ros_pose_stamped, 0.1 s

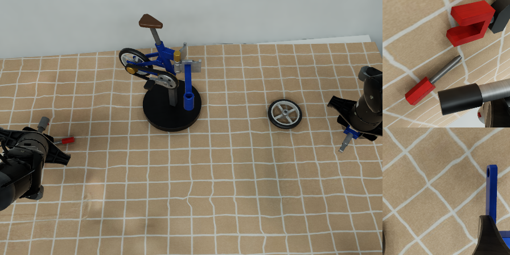R 359 -377 56, 18 -18 -97, -69 -73 1, 30. L 419 306 62, 67 20 -72, 29 82 50, 10. Camera 12 26 776, 48 -6 -88, -13 -99 0
right_pose: {position: {x: 0.3591, y: -0.3769, z: 0.0560}, orientation: {x: 0.921, y: -0.367, z: 0.118, w: 0.051}}
right_gripper: {position: 0.0301}
left_pose: {position: {x: 0.4188, y: 0.3055, z: 0.0624}, orientation: {x: 0.234, y: 0.897, z: 0.194, w: 0.323}}
left_gripper: {position: 0.0105}

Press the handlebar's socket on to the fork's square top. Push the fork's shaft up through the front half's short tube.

right_pose: {position: {x: 0.3599, y: -0.3708, z: 0.0572}, orientation: {x: 0.932, y: -0.338, z: 0.119, w: 0.059}}
right_gripper: {position: 0.0000}
left_pose: {position: {x: 0.4185, y: 0.2983, z: 0.0676}, orientation: {x: 0.263, y: 0.887, z: 0.192, w: 0.327}}
left_gripper: {position: 0.0000}
